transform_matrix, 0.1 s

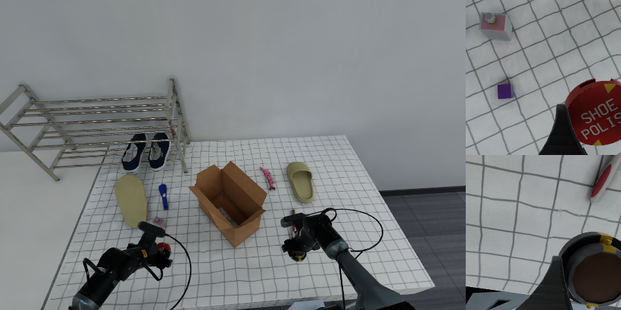R 207 -257 110, 5 1 -100, 22 -97 0, 60. L 199 213 160, 42 -17 -89, -38 -93 -1, 56. Camera -73 -9 926, 67 -3 -74, -4 -100 1
right matrix: 0.974 0.223 0.047 0.207 0.223 -0.975 0.013 -0.257 0.049 -0.002 -0.999 0.110; gripper: 0.060
left matrix: 0.823 -0.378 0.423 0.199 -0.339 -0.926 -0.167 0.213 0.455 -0.006 -0.891 0.160; gripper: 0.056

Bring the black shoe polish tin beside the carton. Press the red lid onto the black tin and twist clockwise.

right matrix: 0.982 0.188 0.030 0.169 0.188 -0.982 -0.003 -0.238 0.029 0.009 -1.000 0.105; gripper: 0.020
left gripper: 0.015
